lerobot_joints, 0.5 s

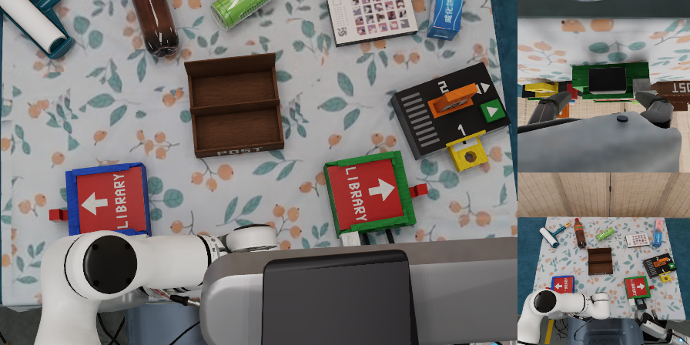R joints 4 -90 10 -55 21 -85 121, 223 -226 67, 81 0 -58, 1 100 2, 75, tips -8 58 130, -8 150 137, -14 92 79, -32 91 75, -51 96 71. L joints -98 -103 -22 -72 -96 107 4, 263 198 88, 20 -8 -98, -8 99 -10, 75, tips -4 51 136, -3 144 145, 8 87 85, 26 89 81, 44 95 78. Camera 203 -7 1102, 19 -1 -98, -8 -100 0
{"right_j1.pos": 3.8, "right_j2.pos": -90.4, "right_j3.pos": 9.7, "right_j4.pos": -55.1, "right_j5.pos": 21.5, "right_j6.pos": -84.7, "right_j7.pos": 121.2, "right_grip.pos": 79, "right_thumb_x.pos": -7.9, "right_thumb_y.pos": 57.5, "right_thumb_z.pos": 129.5, "right_index_x.pos": -7.8, "right_index_y.pos": 149.9, "right_index_z.pos": 136.8, "right_middle_x.pos": -14.4, "right_middle_y.pos": 91.5, "right_middle_z.pos": 79.4, "right_ring_x.pos": -32.2, "right_ring_y.pos": 91.1, "right_ring_z.pos": 74.6, "right_little_x.pos": -51.3, "right_little_y.pos": 96.2, "right_little_z.pos": 71.4, "left_j1.pos": -98.5, "left_j2.pos": -103.1, "left_j3.pos": -22.2, "left_j4.pos": -72.5, "left_j5.pos": -95.6, "left_j6.pos": 106.7, "left_j7.pos": 3.6, "left_grip.pos": 79, "left_thumb_x.pos": -3.8, "left_thumb_y.pos": 51.4, "left_thumb_z.pos": 136.2, "left_index_x.pos": -3.4, "left_index_y.pos": 144.1, "left_index_z.pos": 144.7, "left_middle_x.pos": 8.0, "left_middle_y.pos": 86.9, "left_middle_z.pos": 85.5, "left_ring_x.pos": 25.6, "left_ring_y.pos": 88.6, "left_ring_z.pos": 80.8, "left_little_x.pos": 44.2, "left_little_y.pos": 95.0, "left_little_z.pos": 78.0}

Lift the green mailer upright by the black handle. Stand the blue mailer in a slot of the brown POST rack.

{"right_j1.pos": 4.9, "right_j2.pos": -90.7, "right_j3.pos": 9.0, "right_j4.pos": -52.6, "right_j5.pos": 18.8, "right_j6.pos": -86.2, "right_j7.pos": 118.9, "right_grip.pos": 86, "right_thumb_x.pos": -8.0, "right_thumb_y.pos": 58.1, "right_thumb_z.pos": 129.6, "right_index_x.pos": -7.8, "right_index_y.pos": 149.3, "right_index_z.pos": 136.8, "right_middle_x.pos": -14.4, "right_middle_y.pos": 91.5, "right_middle_z.pos": 79.4, "right_ring_x.pos": -32.2, "right_ring_y.pos": 91.1, "right_ring_z.pos": 74.6, "right_little_x.pos": -51.3, "right_little_y.pos": 96.2, "right_little_z.pos": 71.4, "left_j1.pos": -97.4, "left_j2.pos": -105.0, "left_j3.pos": -19.2, "left_j4.pos": -72.5, "left_j5.pos": -94.9, "left_j6.pos": 108.0, "left_j7.pos": 3.4, "left_grip.pos": 86, "left_thumb_x.pos": -3.8, "left_thumb_y.pos": 51.8, "left_thumb_z.pos": 136.2, "left_index_x.pos": -3.4, "left_index_y.pos": 143.5, "left_index_z.pos": 144.7, "left_middle_x.pos": 8.0, "left_middle_y.pos": 86.9, "left_middle_z.pos": 85.5, "left_ring_x.pos": 25.6, "left_ring_y.pos": 88.6, "left_ring_z.pos": 80.9, "left_little_x.pos": 44.2, "left_little_y.pos": 95.0, "left_little_z.pos": 78.0}
